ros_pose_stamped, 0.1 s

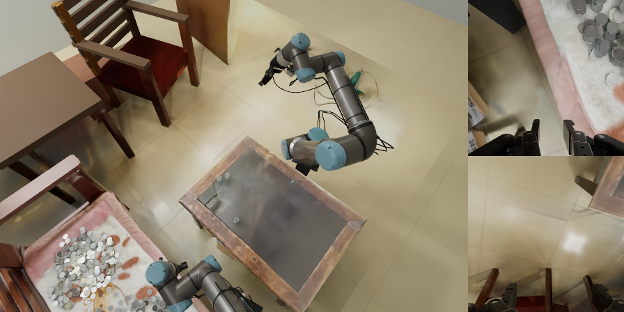R 380 -533 428, 48 1 -88, -3 100 -1, 88. L 341 449 111, 4 -11 -99, 63 78 -6, 32. Camera 51 436 1373, 23 -44 -87, -89 -46 0
right_pose: {position: {x: 0.3804, y: -0.5329, z: 0.4276}, orientation: {x: -0.016, y: 0.969, z: -0.001, w: 0.248}}
right_gripper: {position: 0.0876}
left_pose: {position: {x: 0.3412, y: 0.4486, z: 0.1108}, orientation: {x: 0.331, y: 0.942, z: -0.043, w: 0.038}}
left_gripper: {position: 0.0317}

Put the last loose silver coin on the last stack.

left_pose: {position: {x: 0.3761, y: 0.5349, z: 0.0637}, orientation: {x: 0.392, y: 0.917, z: -0.055, w: 0.046}}
left_gripper: {position: 0.0315}
